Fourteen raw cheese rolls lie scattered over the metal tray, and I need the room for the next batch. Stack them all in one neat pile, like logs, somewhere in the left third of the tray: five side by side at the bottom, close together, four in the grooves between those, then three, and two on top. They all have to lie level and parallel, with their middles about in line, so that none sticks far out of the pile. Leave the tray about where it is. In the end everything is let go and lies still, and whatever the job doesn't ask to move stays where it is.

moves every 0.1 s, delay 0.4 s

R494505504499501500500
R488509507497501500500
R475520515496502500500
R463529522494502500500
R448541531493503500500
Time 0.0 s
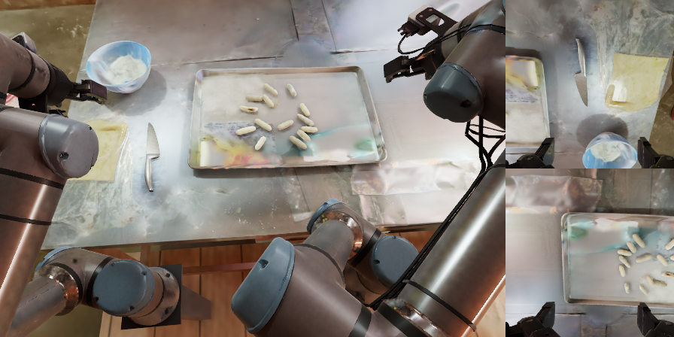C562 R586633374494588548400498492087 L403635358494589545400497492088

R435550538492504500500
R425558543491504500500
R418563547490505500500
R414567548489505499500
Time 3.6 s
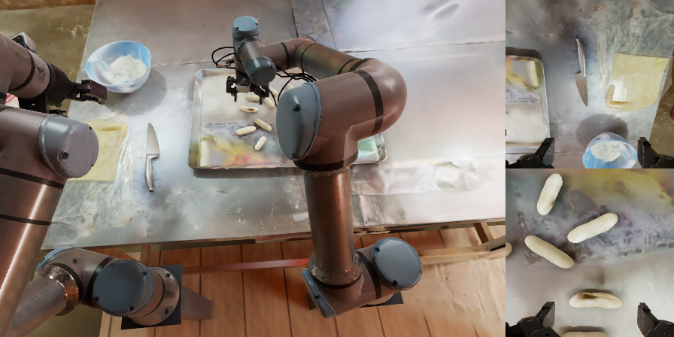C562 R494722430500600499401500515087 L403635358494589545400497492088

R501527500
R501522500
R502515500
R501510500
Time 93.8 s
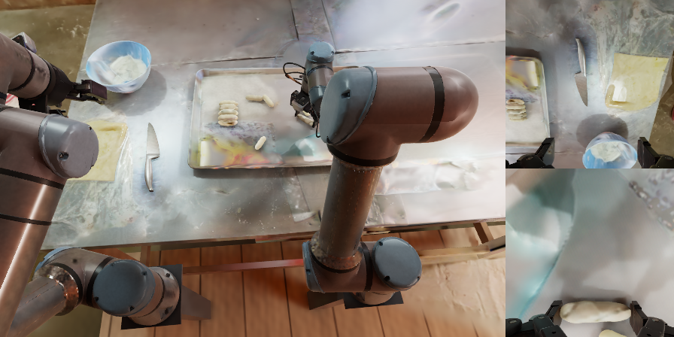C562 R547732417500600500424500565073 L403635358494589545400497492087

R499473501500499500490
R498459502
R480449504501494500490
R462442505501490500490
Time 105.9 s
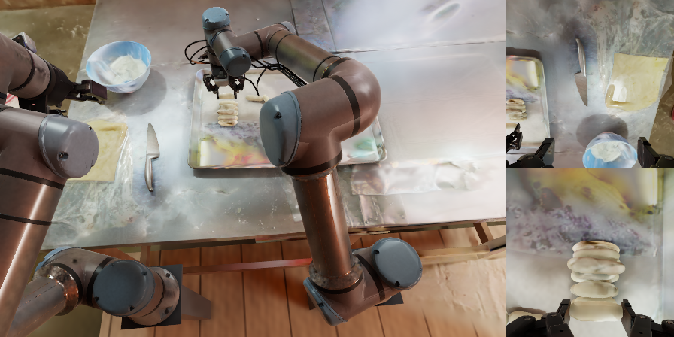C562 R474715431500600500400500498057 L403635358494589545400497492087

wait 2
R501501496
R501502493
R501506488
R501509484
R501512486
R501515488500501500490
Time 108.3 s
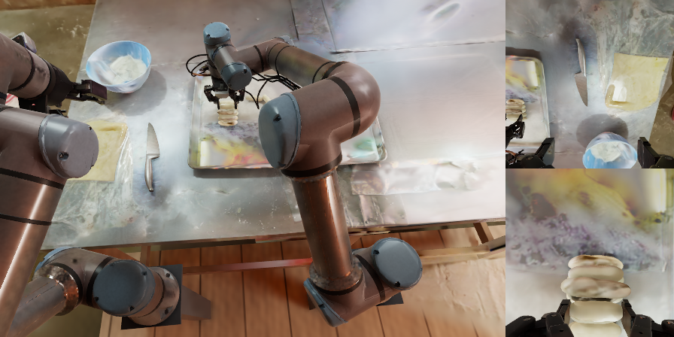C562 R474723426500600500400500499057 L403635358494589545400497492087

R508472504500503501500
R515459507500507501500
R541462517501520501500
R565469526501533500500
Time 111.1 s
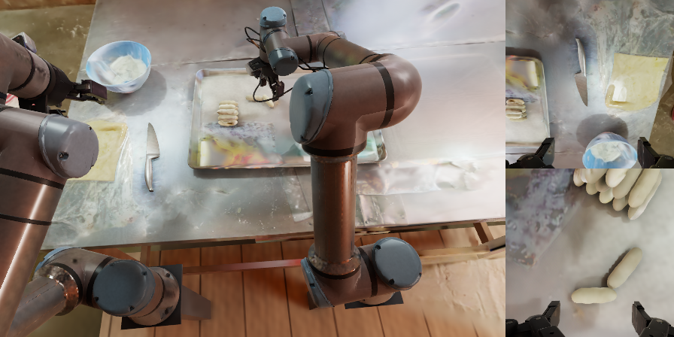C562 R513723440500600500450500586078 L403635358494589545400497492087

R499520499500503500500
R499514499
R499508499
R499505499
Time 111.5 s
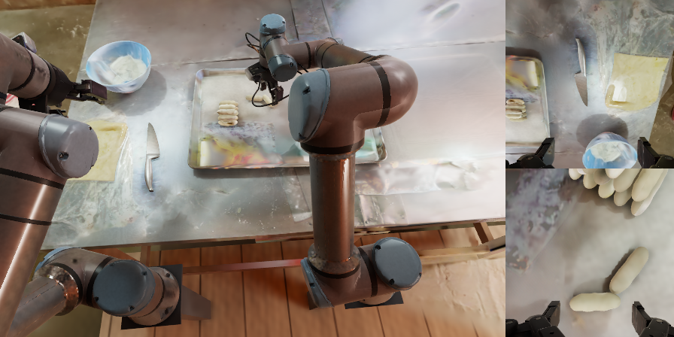C562 R513728440500600500452500588078 L403635358494589545400497492087

R499502500
hold
hold
hold
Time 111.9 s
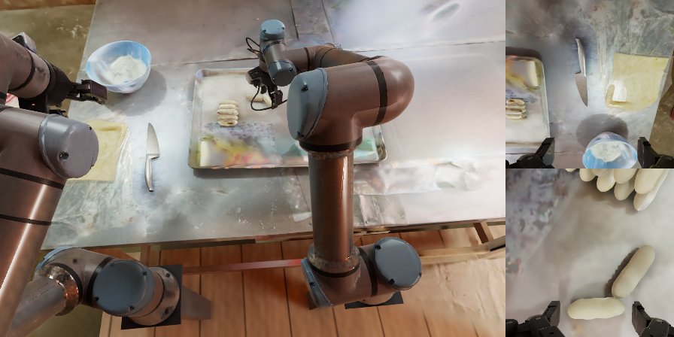C562 R513731440500600500454500589078 L403635358494589545400497492087

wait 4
R500500500500500500460
R500500499500500500460
R500500499500500500460
hold
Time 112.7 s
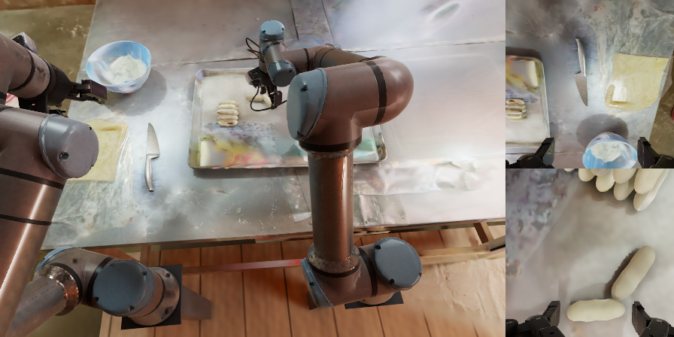C562 R513732440500600500454500589078 L403635358494589545400497492087

R500500500500500500460
R500500500500500500460
R500493500500500500460
R500486500500500500460
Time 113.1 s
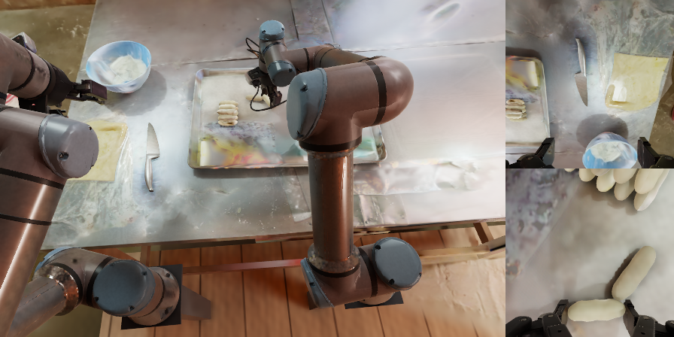C562 R513732440500600500454500589059 L403635358494589545400497492087

R499467499500496500490
R497449500500493500490
R474439498500480500490
R452435496500468500490
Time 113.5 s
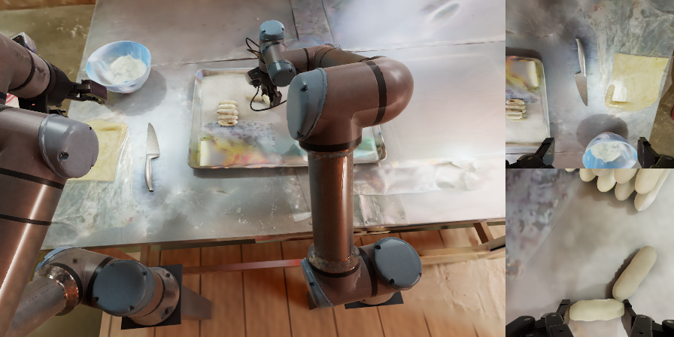C562 R513731440500600500454500589058 L403635358494589545400497492087

R425449494500455500490
R405465492500445500490
R403483492500439500490
R407498491500437500490
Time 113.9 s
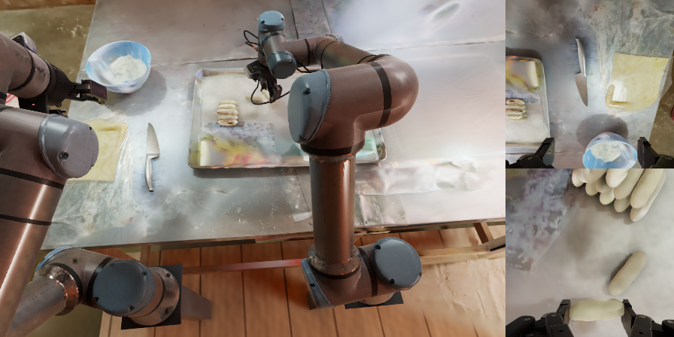C562 R508718439500600500442501581058 L403635358494589545400497492087

R426506493500442500490
R444510494500448500490
R464509496500463500490
R479507498500476500490
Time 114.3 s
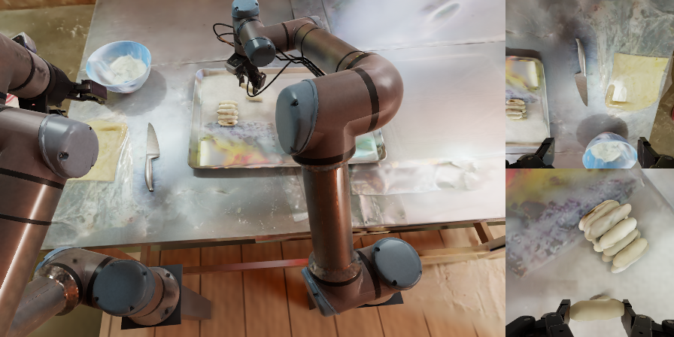C562 R485712438500600500411500545058 L403635358494589545400497492087

R489504499500486500490
R495502500500493500490
R498501500500497500490
hold
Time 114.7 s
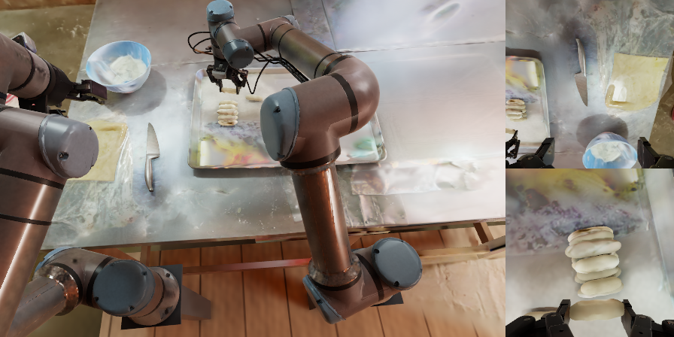C562 R475714437500600500401500514058 L403635358494589545400497492087

hold
R502499500
R502499500
R502499500
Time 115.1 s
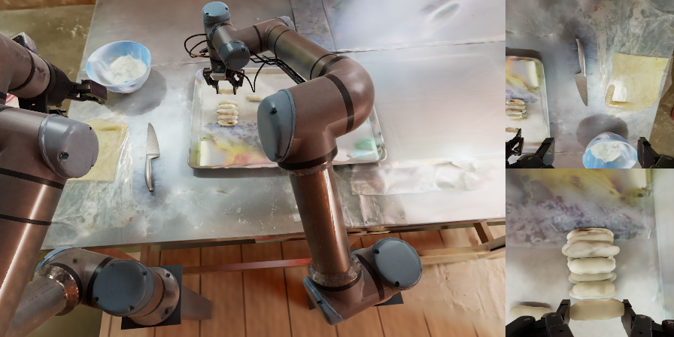C562 R473715437500600500400500506058 L403635358494589545400497492087

R502499500
R502499500
R501498500
hold
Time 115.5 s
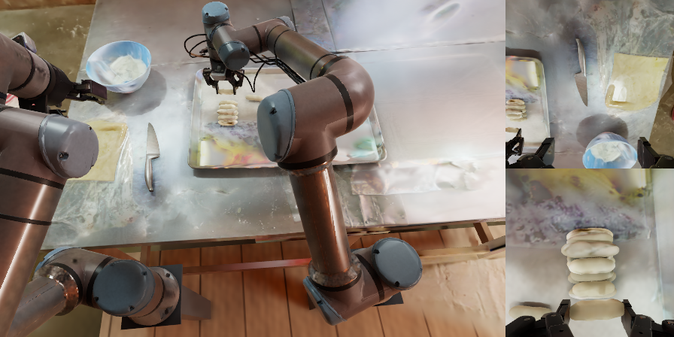C562 R473715437500600500400500507058 L403635358494589545400497492087

hold
hold
hold
hold
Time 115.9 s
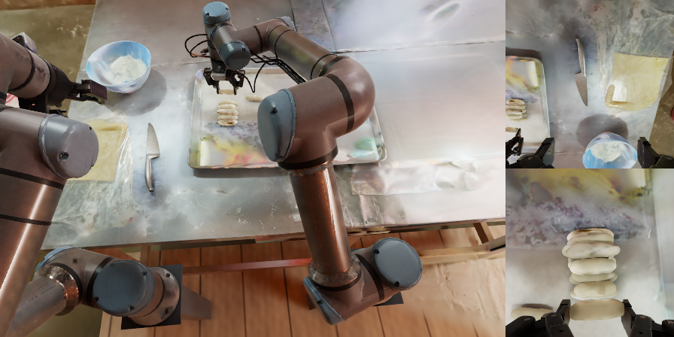C562 R474715437500600500400500509058 L403635358494589545400497492087

hold
R499502497
R500503494
R500508489
R500512486
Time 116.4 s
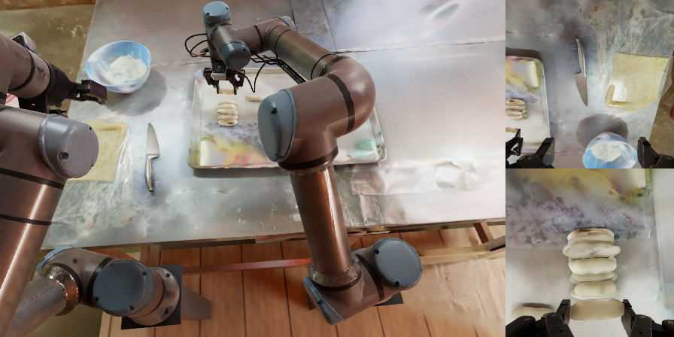C562 R474715437500600500400500508058 L403635358494589545400497492087

R500516487
R500518489
R500518491
R499516493
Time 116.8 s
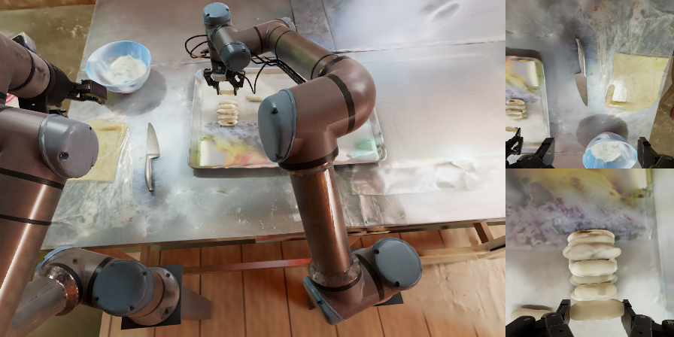C562 R474716435500600500400500508058 L403635358494589545400497492087

R499513495
R499511496
R500508497
R500507497
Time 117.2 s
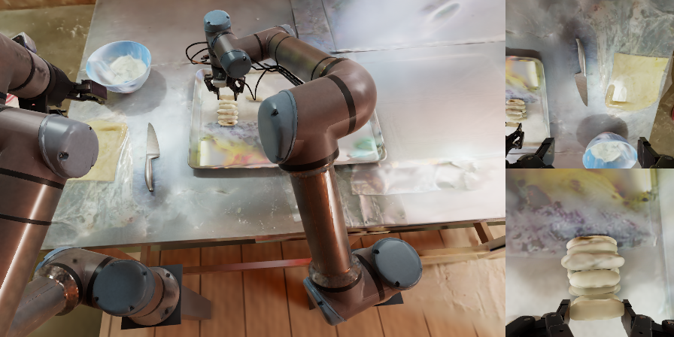C562 R474720433500600500400500508058 L403635358494589545400497492087

R500506498
R500504498
R500504499
R500503499
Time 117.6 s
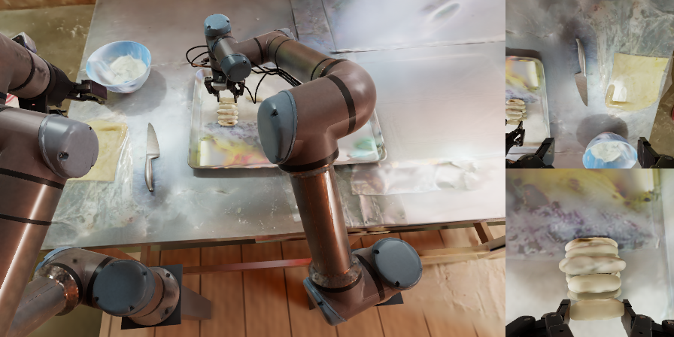C562 R474721432500600500400500508058 L403635358494589545400497492087

R500503499
R500502499
hold
hold
hold
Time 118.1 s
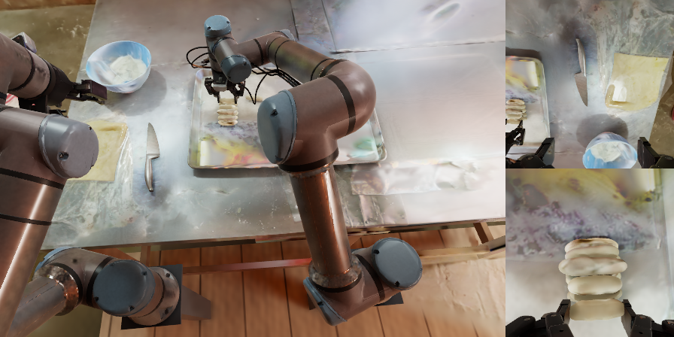C562 R474722432500600500400500508058 L403635358494589545400497492087

R500500500500499500527
R500500500500499500527
R500499500500499500527
R500499500500500500527
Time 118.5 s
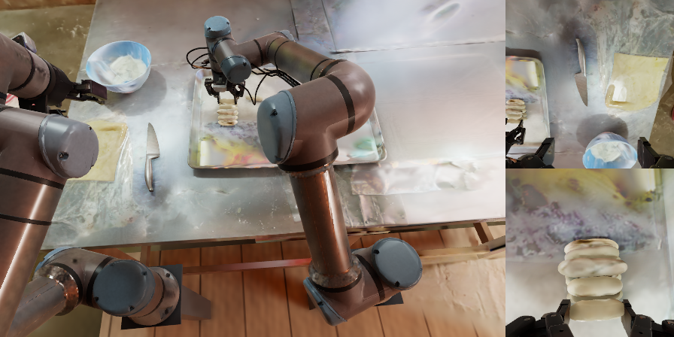C562 R474722432500600500400500508058 L403635358494589545400497492087

R500492500500500500520
R500486500500500500505
R507471505
R515457509
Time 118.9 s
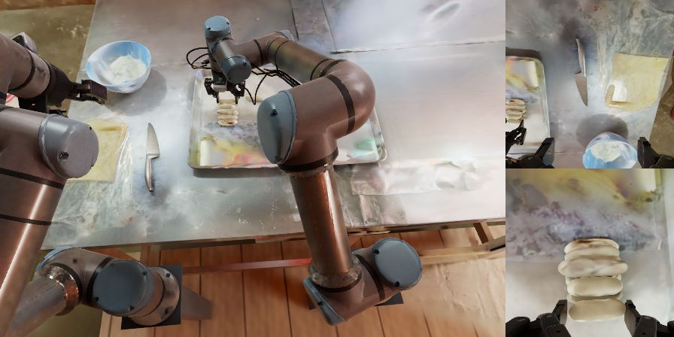C562 R474722432500600500400500508082 L403635358494589545400497492087

R539464522501502501500
R561476534
R569497538501504501500
R571514538500504500500
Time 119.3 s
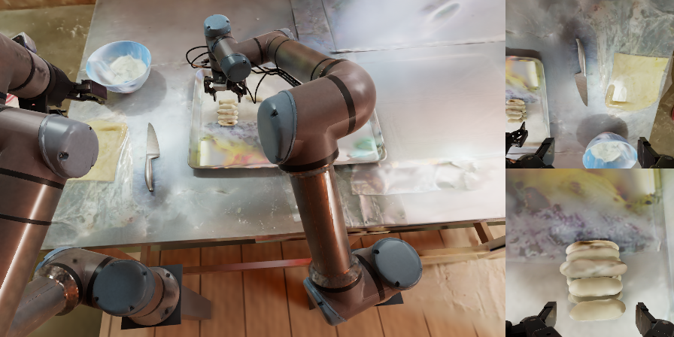C562 R475719432500600499400501507084 L403635358494589545400497492087

R555523530500504500500
R540526522500504500500
R524523513
R514515508
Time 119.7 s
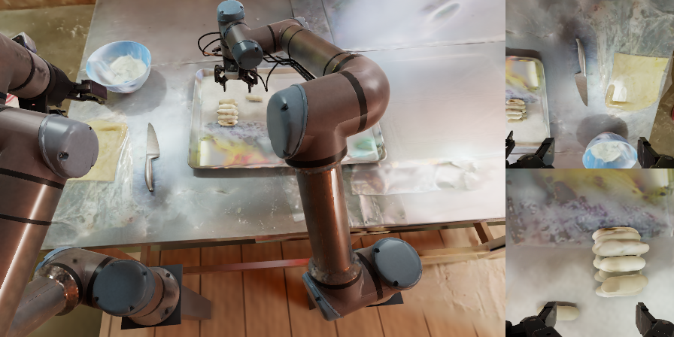C562 R488715439500600500400500509084 L403635358494589545400497492087

R507509504
R504504502
R503502502
R502501501
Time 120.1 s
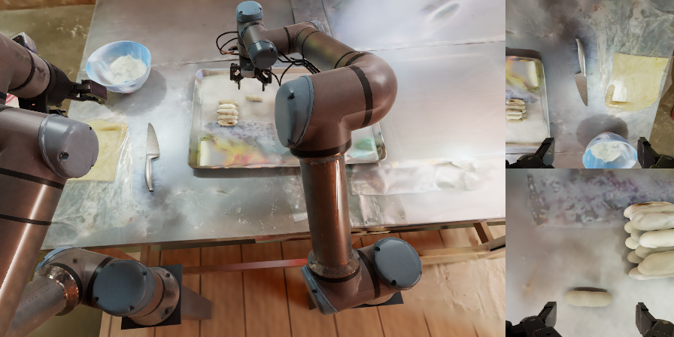C562 R497720444500600500401500512084 L403635358494589545400497492087

R501501501
hold
hold
hold
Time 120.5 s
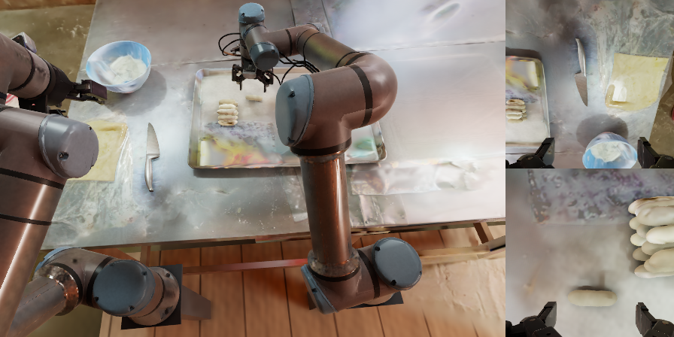C562 R498721444500600500401500512084 L403635358494589545400497492087

hold
R501503500
R501506499
R501515499
R501522500
R501527500500499500500
R501528500
R500524500
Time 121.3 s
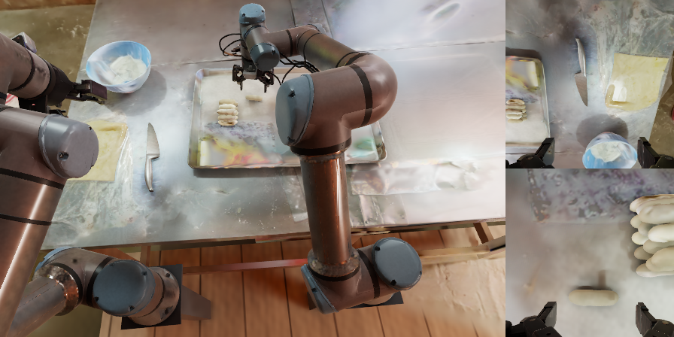C562 R498723444500600500401500513085 L403635358494589545400497492087

R500520500
R500514500
R500509500
R500505500
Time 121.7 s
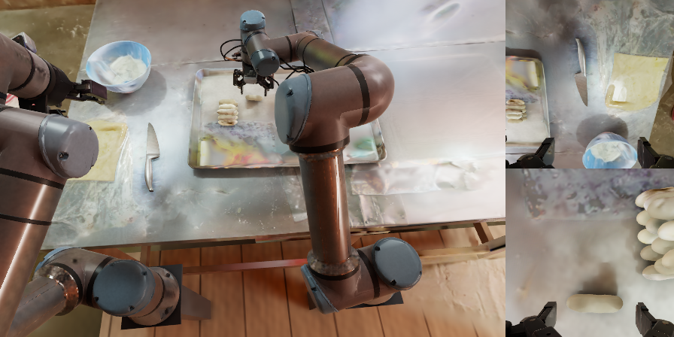C562 R499729444500600500401500512085 L403635358494589545400497492087

R500502500
hold
hold
hold
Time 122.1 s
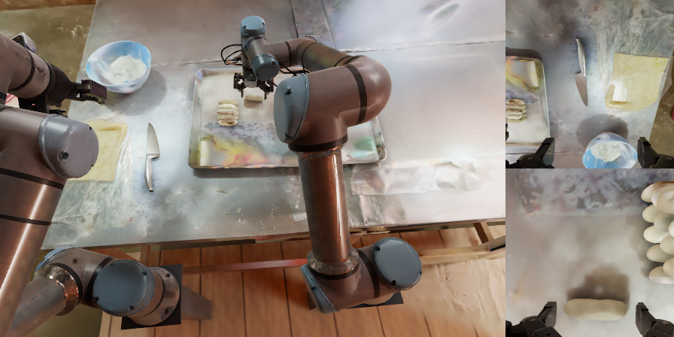C562 R499732444500600500401500512085 L403635358494589545400497492087

hold
R500499500500500500460
R500499500500500500460
R500499500500500500460
hold
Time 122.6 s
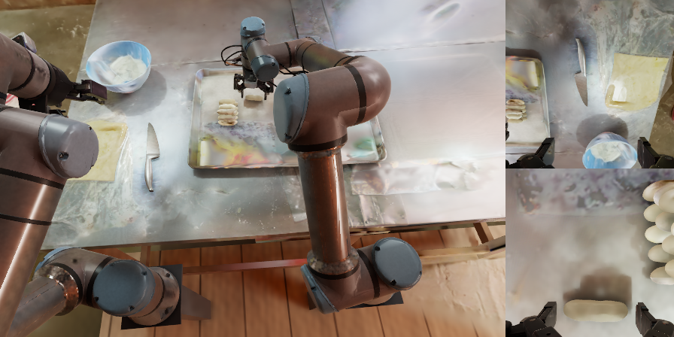C562 R499732444500600500401500512085 L403635358494589545400497492087

R500499500501500500460
R500498500500500500460
R500492500500500500460
R500486500500500500460
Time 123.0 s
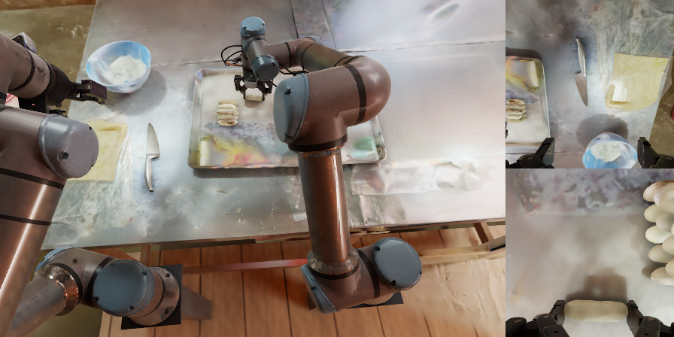C562 R499732444500600500401500512067 L403635358494589545400497492087

R499470500
R499456500501499500490
R489438494501497500490
R480425487501495500490
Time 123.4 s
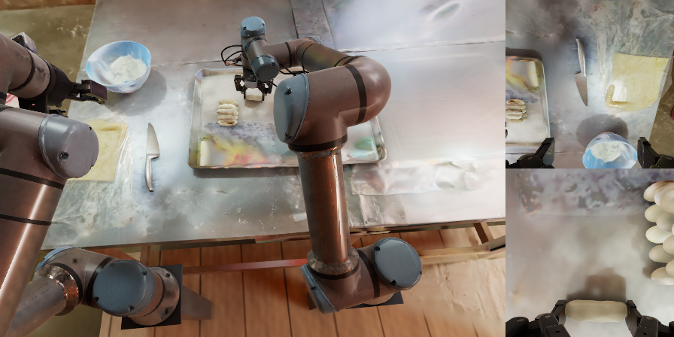C562 R499732444500600499401500512066 L403635358494589545400497492087

R458436472500493500490
R441451460500492500490
R435472456500491500490
R434489455500491500490
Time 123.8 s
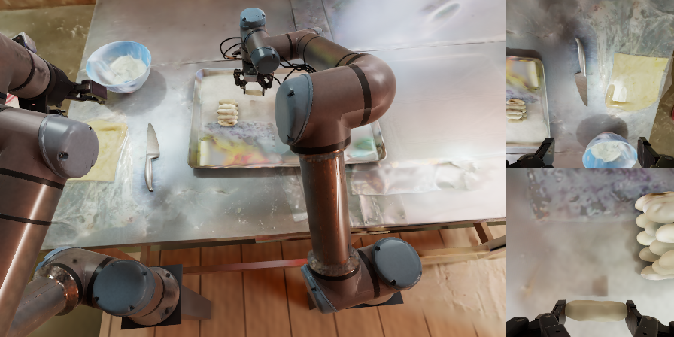C562 R498721444500600500401500511066 L403635358494589545400497492087

R447501464500492500490
R459507472500492500490
R474508482500495500490
R485507489500496500490
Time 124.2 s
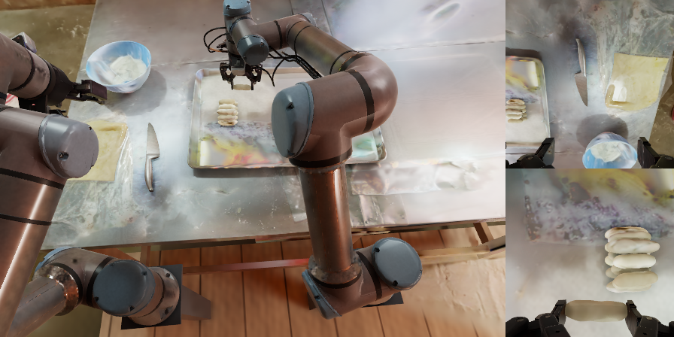C562 R484710435500600500400500504066 L403635358494589545400497492087

R492506494
R496505497
R498504498
R498503499
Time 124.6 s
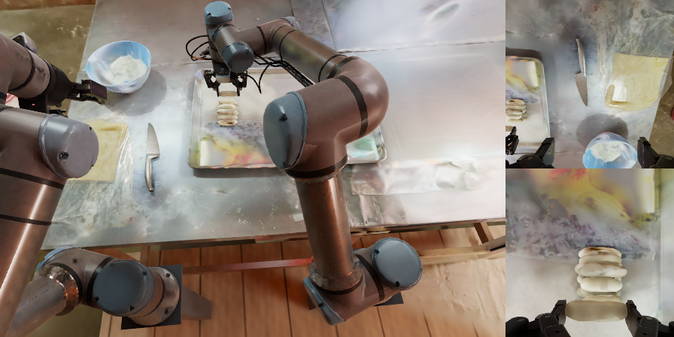C562 R475710429500600500400500498066 L403635358494589545400497492087

R499503499
R499502499
hold
hold
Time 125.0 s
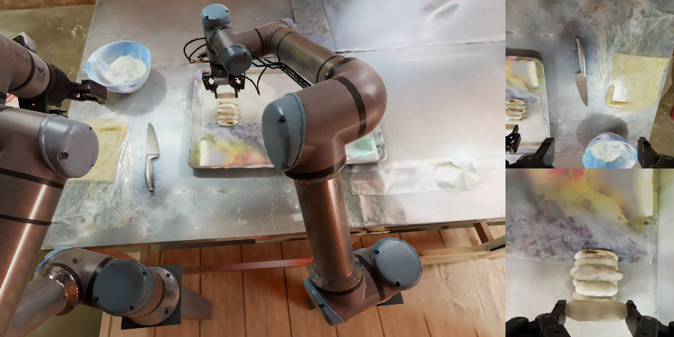C562 R474711428500600500400500497066 L403635358494589545400497492087

hold
hold
hold
R501500497
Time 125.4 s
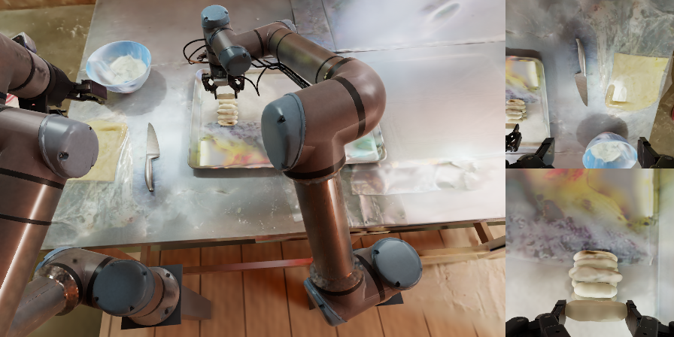C562 R474712428500600500400500497066 L403635358494589545400497492087

R501501493
R501506488
R500508485
R500512486
R500515489
R500515493
R500514496
R500511498
